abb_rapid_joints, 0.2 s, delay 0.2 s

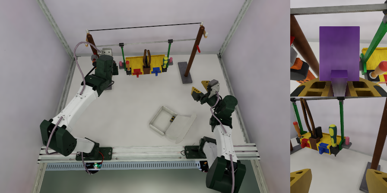R joints -18 45 19 25 -50 0, 288 -267 244, 85 52 -1, 52 -85 0, 61. L joints -25 80 74 -23 -27 -11, 410 201 301, 90 8 -43, 7 -100 -4, 12. Camera -172 10 950, 50 0 -87, -1 -100 -1
T_ROB_R: MoveAbsJ [-17.9,44.8,19.3,25.1,-49.5,0.1], vmax, fine, tool0;
T_ROB_R: g_MoveTo 61.1;
T_ROB_L: MoveAbsJ [-24.6,79.5,74.1,-23.2,-26.9,-10.9], vmax, fine, tool0;
T_ROB_L: g_MoveTo 11.8;

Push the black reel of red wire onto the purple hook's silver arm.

T_ROB_R: g_MoveTo 59.9;
T_ROB_L: MoveAbsJ [-24.1,79.8,76.0,-19.9,-26.8,-11.4], vmax, fine, tool0;
T_ROB_L: g_MoveTo 0.0;
